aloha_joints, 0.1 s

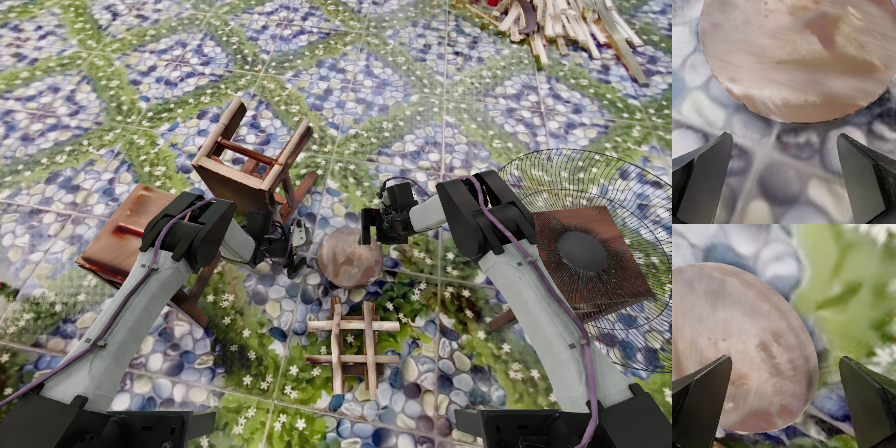R joints 17 182 111 8 -14 15, 461 -119 38, 35 36 -86, 16 -93 -33, 87. L joints -15 189 104 33 54 45, 415 73 33, 15 -87 -46, -98 -18 2, 86. Camera 67 1 875, 47 0 -88, 0 -100 0
[-0.261, 3.304, 1.820, 0.583, 0.939, 0.780, 0.99, 0.290, 3.172, 1.933, 0.132, -0.252, 0.254, 1.00]

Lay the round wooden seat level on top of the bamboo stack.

[-0.265, 3.277, 1.797, 0.580, 0.930, 0.774, 1.00, 0.292, 3.141, 1.906, 0.129, -0.252, 0.254, 1.00]
